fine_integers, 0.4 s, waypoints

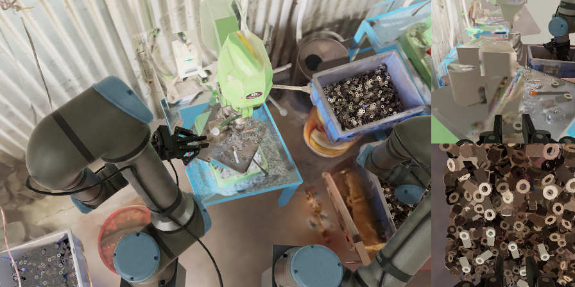R 305 -659 -237, -21 -12 -97, 50 -87 0, 26. L 399 91 22, 35 -89 -31, -93 -36 0, 23. Camera -92 5 1226, 37 4 -93, 6 -100 -1
30532,-65860,-23664,29564,7892,-3612,2569,39945,9056,2224,17454,-11890,12697,2326

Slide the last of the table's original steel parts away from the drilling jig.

30546,-65849,-23637,29559,7898,-3612,2562,37262,7907,2361,17106,-12878,11762,0
